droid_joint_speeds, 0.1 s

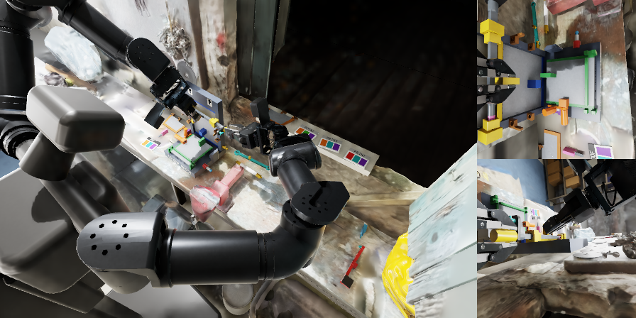R joints -87 -48 103 -92 -77 2 44, 484 -23 200, -3 94 -34, 99 -1 -11, 18. L joints 36 155 30 -120 -5 -7 -38, 457 134 190, 40 0 -91, 0 100 0, 10. Camera 12 -461 824, 48 41 -77, 65 -76 0

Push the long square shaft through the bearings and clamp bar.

[-0.01, 0.00, 0.00, -0.02, 0.00, 0.02, -0.03, 0.99, 0.00, 0.01, 0.00, -0.01, 0.07, 0.05, -0.03, 0.78]
